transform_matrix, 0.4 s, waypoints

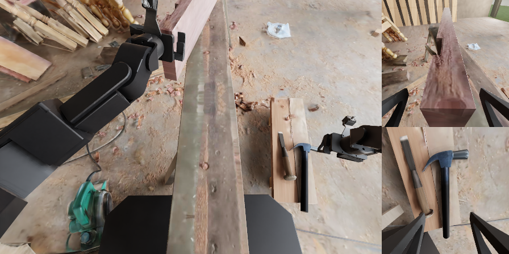R 442 -486 -148, 13 -5 -99, -33 -95 0, 64. L 687 92 149, 92 -29 -26, -30 -95 0, 99. Base. Camera 216 27 442, 50 0 -87, -1 -100 0
right matrix: 0.936 -0.327 0.134 0.442 -0.323 -0.945 -0.050 -0.486 0.143 0.004 -0.990 -0.148; gripper: 0.064
left matrix: 0.251 -0.303 0.919 0.687 -0.077 -0.953 -0.293 0.092 0.965 0.003 -0.262 0.149; gripper: 0.099
base: 0.000 0.000 0.000

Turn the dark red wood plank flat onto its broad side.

right matrix: 0.935 -0.327 0.133 0.442 -0.324 -0.945 -0.049 -0.486 0.142 0.002 -0.990 -0.148; gripper: 0.065
left matrix: 0.248 -0.301 0.921 0.705 -0.075 -0.954 -0.291 0.086 0.966 0.003 -0.259 0.145
base: 0.000 0.000 -0.001
